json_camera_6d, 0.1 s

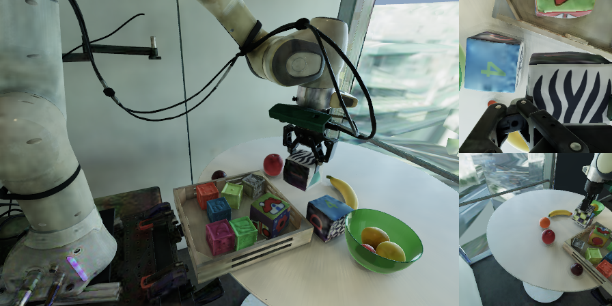R 205 33 620, 0 88 47, -67 -35 65, 69. Camera 480, 2 -88 -48
{"arm": {"position": [0.205, 0.033, 0.620], "rotation": [-0.740, 0.316, -0.593, -0.672, -0.347, 0.654], "gripper": 0.069}}

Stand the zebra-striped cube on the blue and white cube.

{"arm": {"position": [0.247, 0.048, 0.572], "rotation": [-0.843, 0.240, -0.482, -0.538, -0.405, 0.739], "gripper": 0.029}}
